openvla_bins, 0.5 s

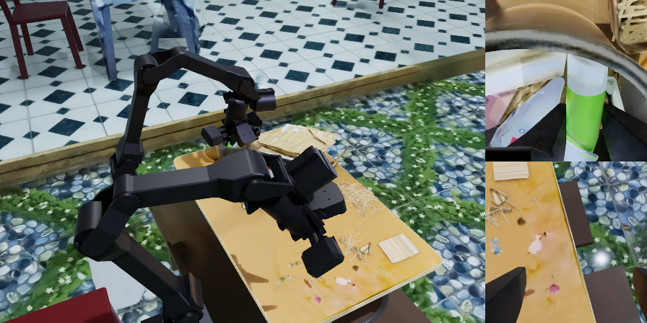R 157 152 798, 60 54 59, 21 60 -77, 60. L -43 -54 1325, -19 63 76, -82 33 -47, 18. Camera 839, 0 -78 -62

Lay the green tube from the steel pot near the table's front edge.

128 128 128 128 128 128 178 128 116 117 55 158 88 41
